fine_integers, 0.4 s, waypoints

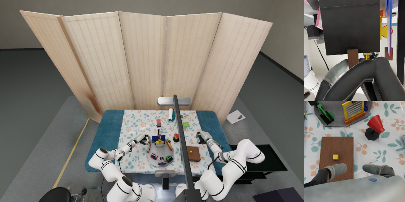R 396 -328 184, 5 50 -86, 99 -11 0, 31, tips 1 94 117, -11 124 144, -15 84 77, -31 79 71, -50 84 67. L 410 99 135, -27 -94 -20, 96 -29 6, 16, tips 24 97 118, 49 112 137, 39 79 81, 55 75 68, 71 79 61. Camera -112 74 1216, 70 -1 -72, -2 -100 -1
39574,-32805,18449,-20393,-18269,-5493,3072,119,9425,11686,-1090,12405,14385,-1464,8365,7750,-3134,7877,7110,-4987,8394,6684,40984,9950,13537,16042,11305,-12508,1565,2370,9693,11768,4885,11225,13718,3873,7935,8055,5475,7466,6805,7063,7880,6145

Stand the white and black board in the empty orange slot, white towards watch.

39561,-32800,18431,-20379,-18264,-5486,3646,134,9468,11599,-1091,12370,14376,-1464,8365,7750,-3132,7878,7105,-4987,8394,6684,40921,10183,13003,16046,10969,-12463,0,2380,9685,11782,4885,11227,13719,3873,7936,8054,5474,7466,6805,7063,7880,6145
